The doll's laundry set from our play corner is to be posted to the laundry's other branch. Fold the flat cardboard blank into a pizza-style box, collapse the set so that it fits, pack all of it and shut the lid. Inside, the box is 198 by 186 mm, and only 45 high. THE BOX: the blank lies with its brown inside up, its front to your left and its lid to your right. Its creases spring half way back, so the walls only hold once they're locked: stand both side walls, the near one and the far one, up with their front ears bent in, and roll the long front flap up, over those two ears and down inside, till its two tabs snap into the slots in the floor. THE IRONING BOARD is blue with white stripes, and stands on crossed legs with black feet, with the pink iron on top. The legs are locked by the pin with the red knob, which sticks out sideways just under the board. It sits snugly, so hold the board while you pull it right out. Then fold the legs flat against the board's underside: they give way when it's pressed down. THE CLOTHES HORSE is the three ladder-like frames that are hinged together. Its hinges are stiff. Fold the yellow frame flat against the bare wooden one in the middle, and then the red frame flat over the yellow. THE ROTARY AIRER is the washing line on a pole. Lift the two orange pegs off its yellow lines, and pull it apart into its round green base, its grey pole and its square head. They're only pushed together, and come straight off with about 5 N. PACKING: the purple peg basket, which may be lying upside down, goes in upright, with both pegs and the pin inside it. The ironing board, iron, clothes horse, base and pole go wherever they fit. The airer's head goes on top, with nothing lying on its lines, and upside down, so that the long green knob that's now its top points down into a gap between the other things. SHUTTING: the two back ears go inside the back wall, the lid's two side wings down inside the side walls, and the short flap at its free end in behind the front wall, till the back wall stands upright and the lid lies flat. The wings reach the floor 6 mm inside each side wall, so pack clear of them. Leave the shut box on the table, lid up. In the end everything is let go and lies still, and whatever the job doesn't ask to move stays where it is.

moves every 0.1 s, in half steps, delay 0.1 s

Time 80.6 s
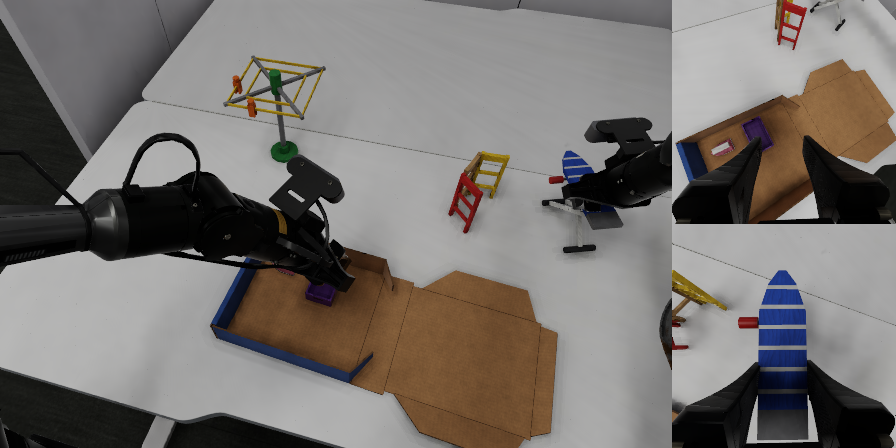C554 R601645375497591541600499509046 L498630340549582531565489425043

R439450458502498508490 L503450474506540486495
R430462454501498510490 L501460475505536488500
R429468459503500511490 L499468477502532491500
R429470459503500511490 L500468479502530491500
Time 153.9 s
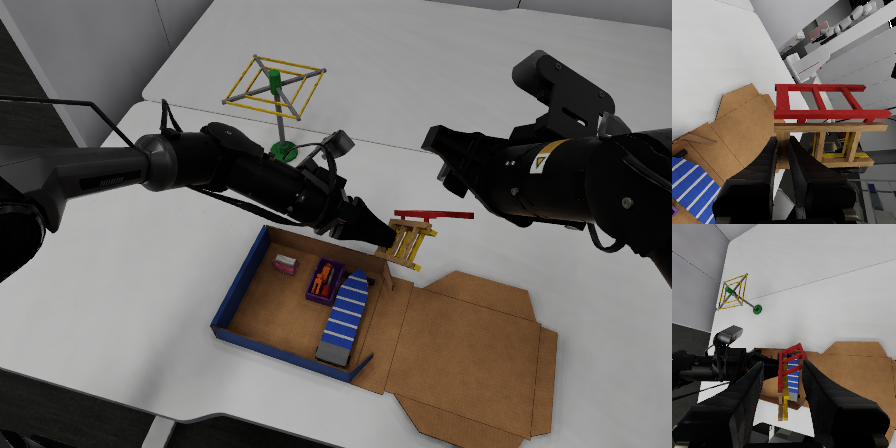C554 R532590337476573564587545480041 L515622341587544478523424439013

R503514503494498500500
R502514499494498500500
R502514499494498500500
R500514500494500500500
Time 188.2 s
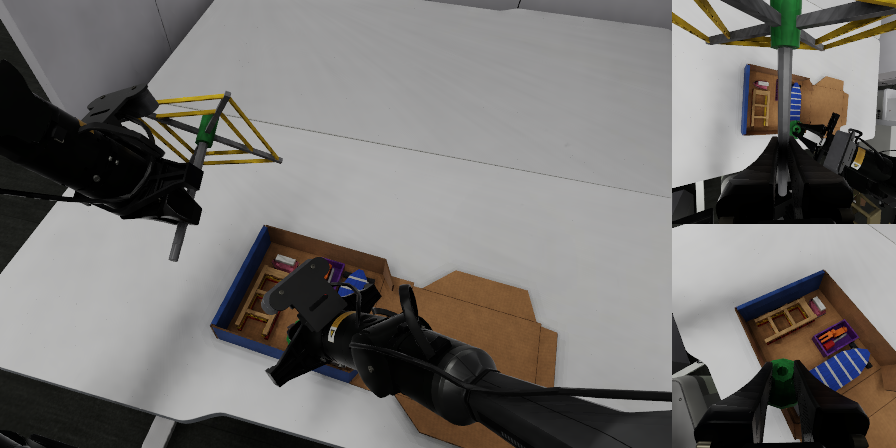C554 R487646323458579544572500569023 L458605336547587516587457477010

R486502517494462487490 L498504499
R486502515493462492490 L498504499
R484504511495460497490 L498504499
R484506511494458502490
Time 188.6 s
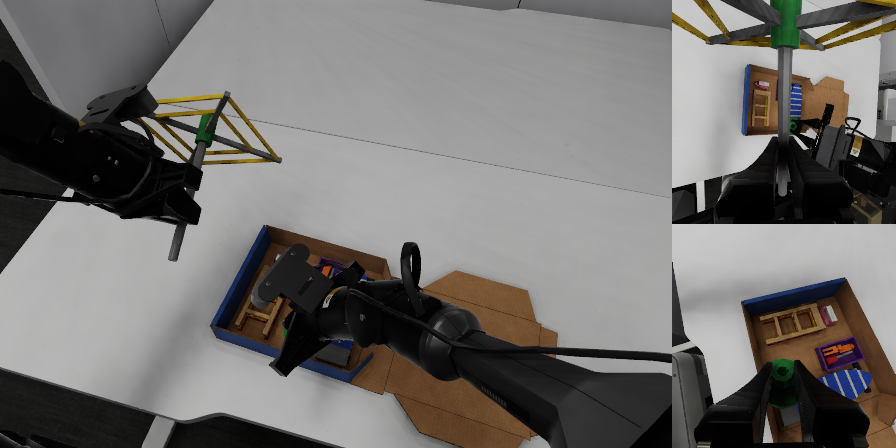C554 R484647326455583534556497583023 L458605337547587516587458477010

R484514509495460506490
R484518509497462509490
R487532504498472509490
R490536501498482507490
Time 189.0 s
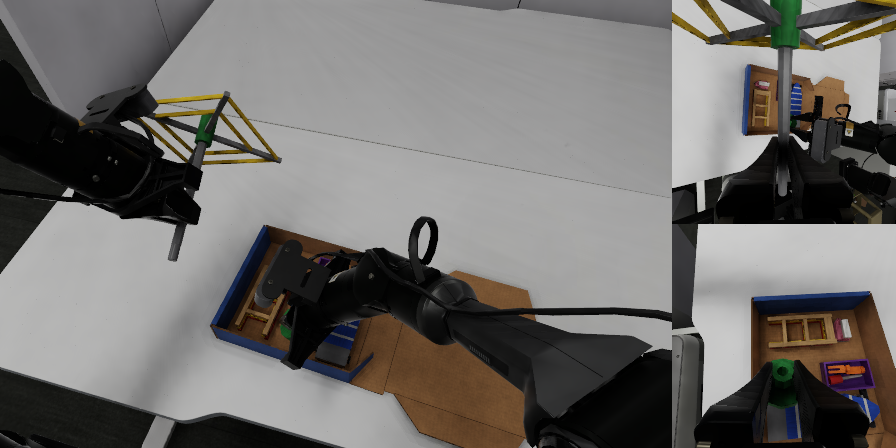C554 R482651328448582523540499592023 L458605337546587516588458477010

R491536498497490505490
R495530497497494505490
R498516499
R500514500
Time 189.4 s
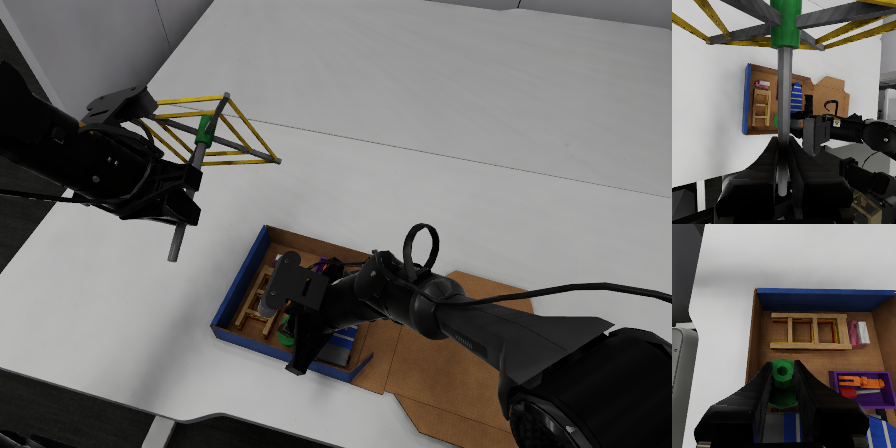C554 R481658328444581519532500595023 L458605336546587516588458477010

R500512500
R502514499
R502516499
R502514499
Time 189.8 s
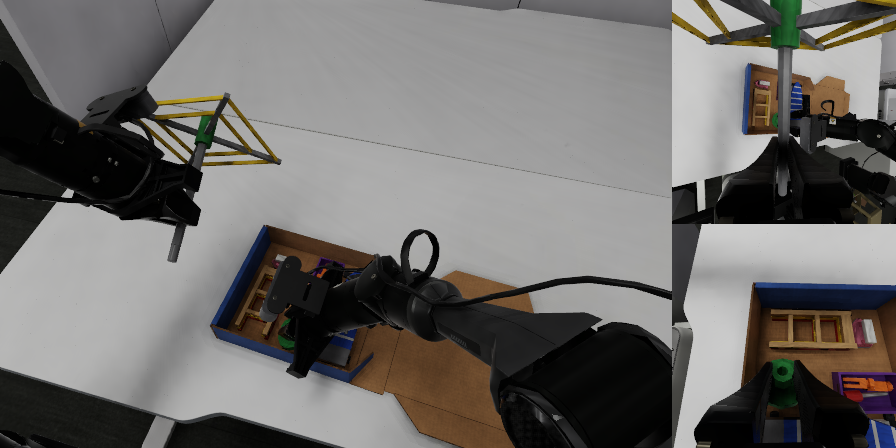C554 R481661328444581519531500595023 L458605336546587516588458477010

R501514498
R501510498
R503510497
R503510497
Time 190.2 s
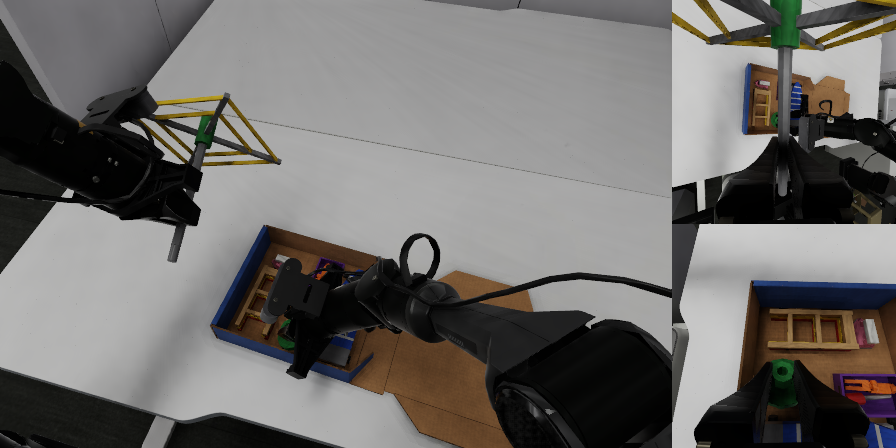C554 R480662329443580519531499595023 L458605336546587516588458477010

R505510494
R505510494
R505510494
R505510494
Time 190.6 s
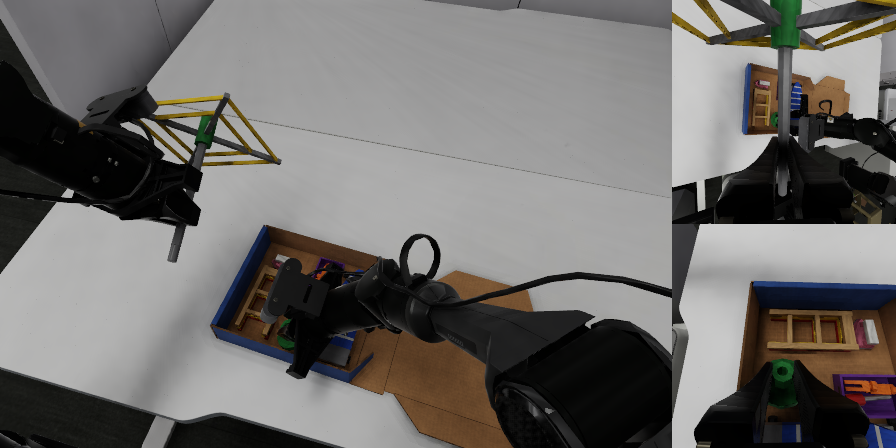C554 R480662329443580520531499595023 L458605336546587516588458477010

R505508494
R505508496
R505508496
R504508499
R504508499
R504506499
R504506499
R504506499
R504506499
R504506499
R502504499
R501504498
R501504498
R501504498
R501504498
R501504498
R501504498
R501504498
R508504498499500498490
R512504498499502498490
R518506499
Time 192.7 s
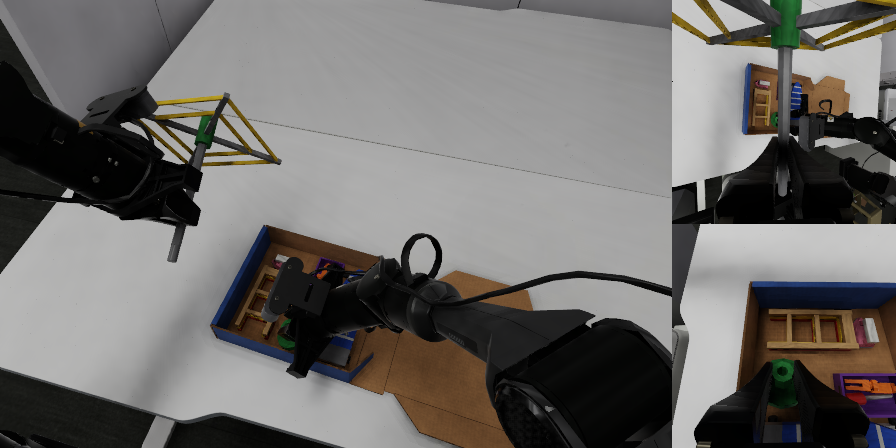C554 R480662329442580519532501595023 L458605336546587516588458477010

R518506497
R515504500
R512504498
R512504498
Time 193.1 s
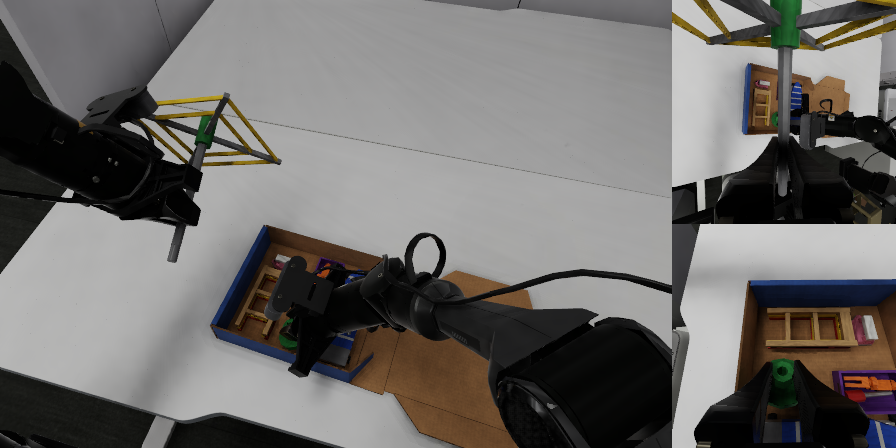C554 R481662329442579519533502594023 L458605336546587516588458477010

R512504498
R512504498
R512504498
R512504498
R512504498
R512504498
R512504498
R512504498
R512504498
R510504499
R508502500503502497514
R506502500503502497512
R504500499503500497507
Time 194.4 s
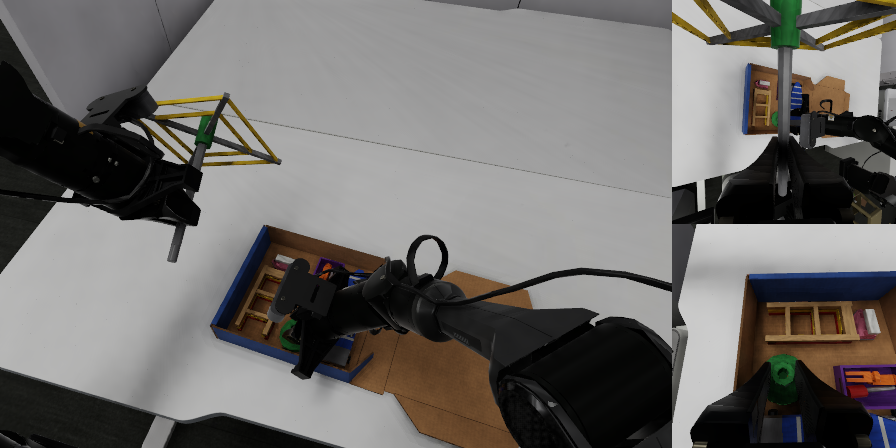C554 R483665328444581518534503594030 L458605336546587516588458477010

R486472510507498504500
R486442508507498504500
R486412508507498504500
R484410509506500507500
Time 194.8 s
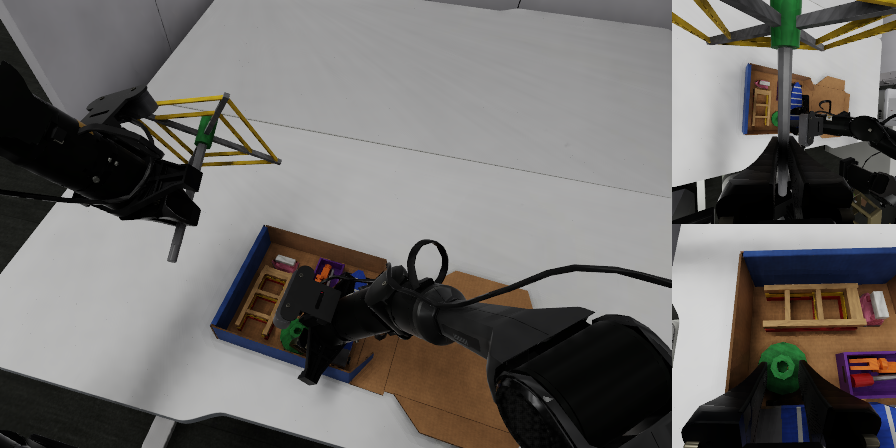C554 R485667327446582518535502594033 L458605336546587516588458477010

R482392510514496504500
R484382509521494500500
R485388506521494500500
R490400507529490493500
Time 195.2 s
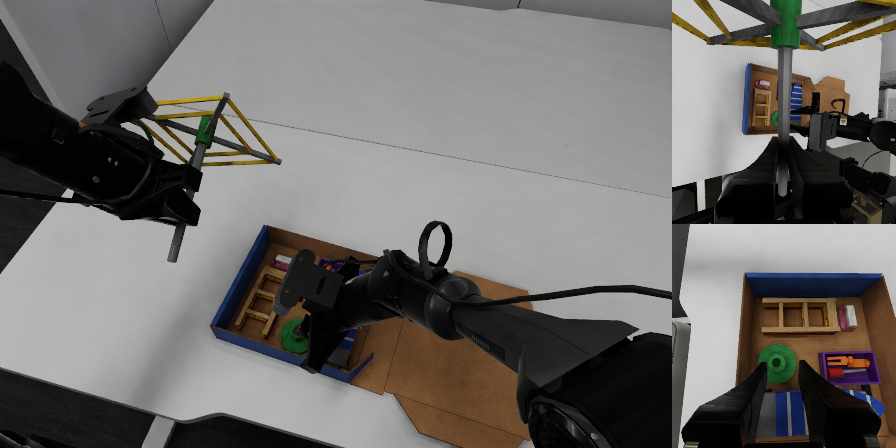C554 R487657329449583521535498594033 L458605336546587516588458477010

R493410506536486489500
R498416507544484487500
R502420508548484486500
R505424511550484487500
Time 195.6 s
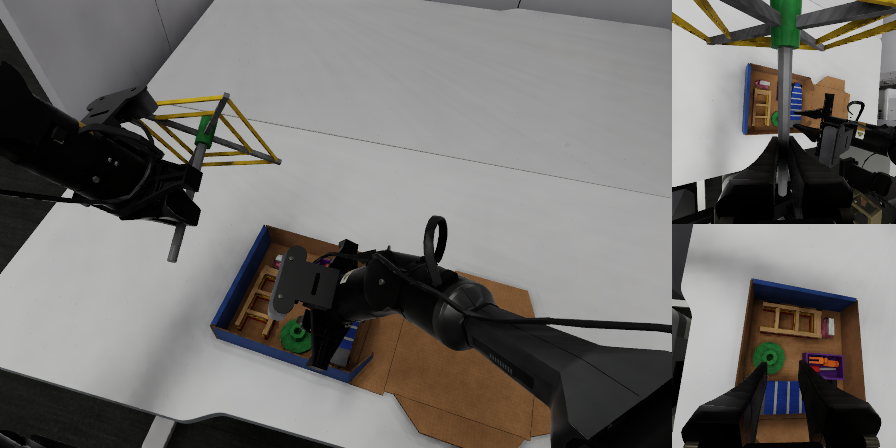C554 R489647329455584531525479595033 L458605336546587516588458477010

R505422511551484489500
R505420511553482488500
R503418511553482490500
R503416511554482492500
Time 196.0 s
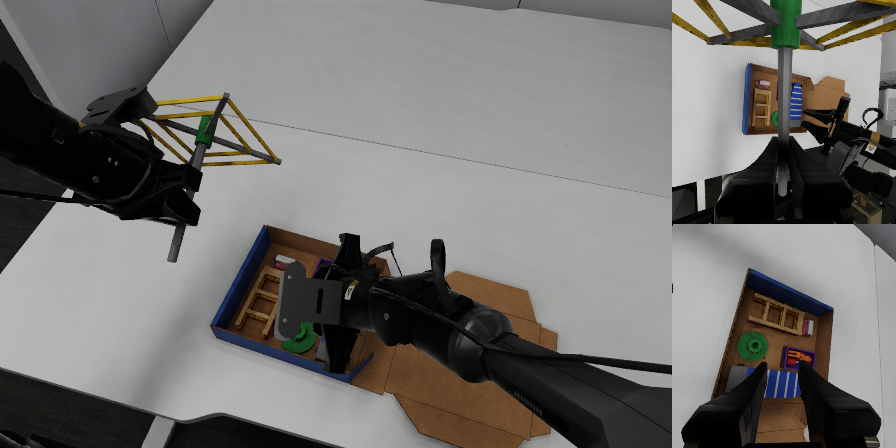C554 R492642330461580546511455588033 L458605336546587516588458477010

R505414511553482495500
R503416510554484500500
R501420510556484504500
R498422509552486505500 L529500493
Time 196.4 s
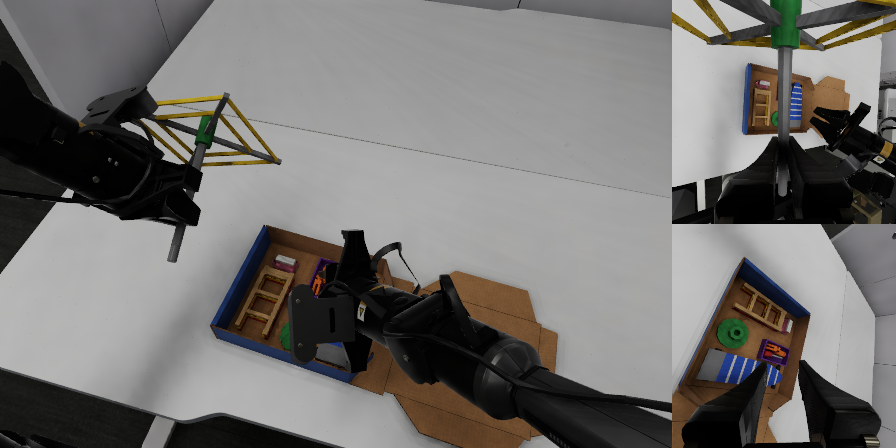C554 R496636331460569560498434575033 L458605336546587516588458477010

R498418509549484502500 L558498485
R501420510540486503500 L571496485
R505420511539488505500 L581494491
R507420508539486505500 L586492493
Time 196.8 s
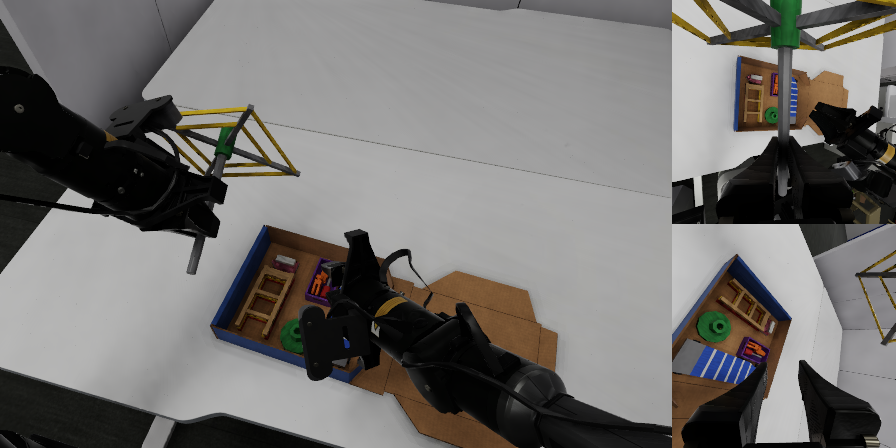C554 R497631331456557569490420559033 L465606332545588514588459477010

R506424507537486504500 L582492494503496495492
R506420507537486506500 L584492494503496495492
R508418506539484505500 L587492491503498495492
R507420504537486506500 L583490492505498496492
